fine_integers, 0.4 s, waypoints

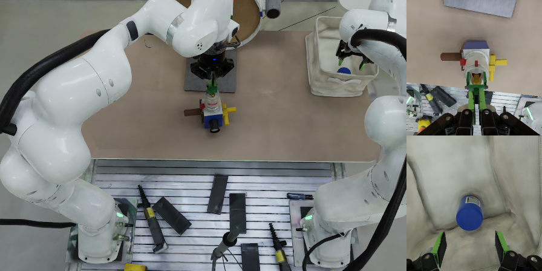R 527 -494 127, -1 0 -100, -26 -97 0, 69. L 365 13 252, -5 0 -100, 14 -99 0, 7. Camera -245 18 1165, 42 2 -91, 2 -100 -1
52700,-49368,12737,31142,-4043,-85,6925,36456,1255,25204,31314,2251,-864,749

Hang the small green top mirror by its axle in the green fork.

52708,-49365,12742,31146,-4031,-83,6957,36524,1187,24344,31300,2235,-855,49
